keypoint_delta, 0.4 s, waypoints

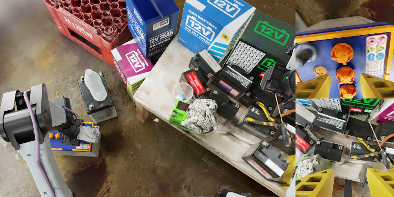R 337 578 252, 13 93 34, 93 0 -36, 38. L -289 1003 207, 0 100 -1, -13 -1 -99, 35. Camera 892, 0 94 35, 100 0 0

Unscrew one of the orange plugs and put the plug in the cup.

R498492496508496506499496508 L500500500500500504499500495
